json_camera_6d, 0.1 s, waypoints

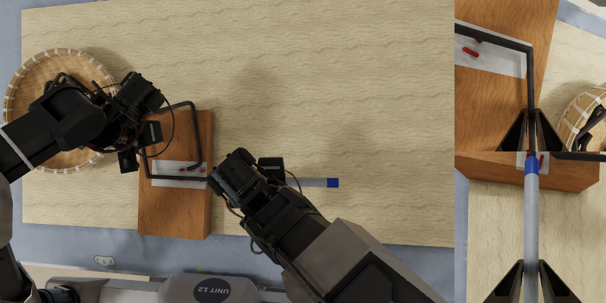R 89 58 633, 21 -15 97, -5 -99 -15, 18. L -178 -22 698, 2 6 100, -98 18 1, 8. Camera 736, -22 1 -98
{"right": {"position": [0.089, 0.058, 0.633], "rotation": [-0.977, 0.018, 0.211, -0.050, -0.988, -0.147], "gripper": 0.018}, "left": {"position": [-0.178, -0.022, 0.698], "rotation": [0.184, 0.981, -0.063, -0.983, 0.185, 0.006], "gripper": 0.008}}

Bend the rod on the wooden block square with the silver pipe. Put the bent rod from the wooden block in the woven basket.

{"right": {"position": [0.091, 0.054, 0.630], "rotation": [-0.977, -0.001, 0.214, -0.034, -0.987, -0.160], "gripper": 0.000}, "left": {"position": [-0.179, -0.027, 0.689], "rotation": [0.194, 0.980, -0.040, -0.980, 0.195, 0.031], "gripper": 0.000}}
